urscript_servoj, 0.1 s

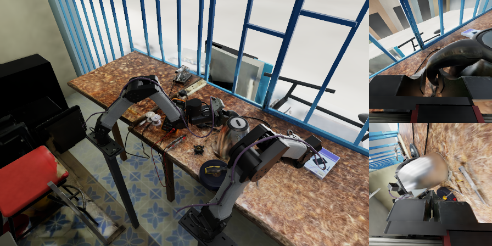R joints -18 107 73 -41 -53 20, 369 -291 117, 39 71 -59, -32 -50 -81, 0. L joints -44 133 73 62 -11 13, 469 -78 116, 84 -54 4, -52 -82 -22, 30. Camera -278 -458 853, 54 48 -70, 67 -75 0
servoj([-0.3198, 1.8718, 1.2665, -0.7242, -0.9195, 0.3407]) # right
rq_move(255) # right
servoj([-0.7730, 2.3128, 1.2738, 1.0813, -0.1979, 0.2302]) # left
rq_move(167) # left

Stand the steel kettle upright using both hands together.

servoj([-0.3193, 1.8729, 1.2589, -0.7036, -0.9178, 0.3441]) # right
servoj([-0.7724, 2.2794, 1.2872, 1.1017, -0.1976, 0.2166]) # left
rq_move(255) # left
